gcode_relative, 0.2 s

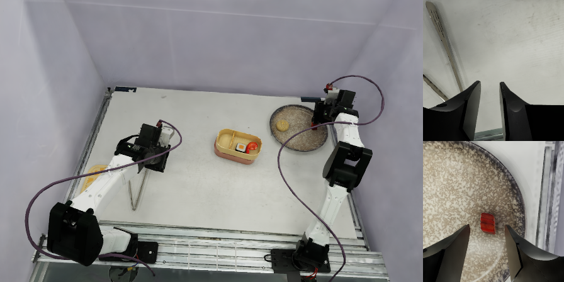R 595 -457 72, 70 2 -71, 4 -100 1, 44. L 291 224 121, 48 -13 -87, -26 -96 0, 25. Camera -123 32 950, 54 0 -84, 5 -100 3

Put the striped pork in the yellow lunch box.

T1 G91 G1 X0.2 Y-0.1 Z-5.3 A0.2 B-0.1 C-0.2 S44.3
T2 G91 G1 X0.0 Y0.0 Z0.0 A0.0 B0.0 C0.0 S25.7
